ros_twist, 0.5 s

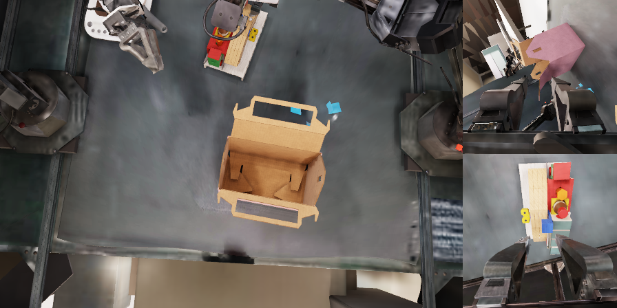R 212 18 157, 1 -1 -100, 31 95 -1, 32. L 49 175 215, -70 -63 -32, 46 -6 -89, 31. Camera -259 20 928, 20 0 -98, 6 -100 1

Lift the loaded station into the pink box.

right_twist: {linear: {x: 0.004, y: 0.008, z: -0.032}, angular: {x: 0.02, y: -0.01, z: -0.01}}
right_gripper: {position: 0.032}
left_twist: {linear: {x: -0.001, y: -0.002, z: -0.001}, angular: {x: 0.00, y: 0.03, z: 0.00}}
left_gripper: {position: 0.031}
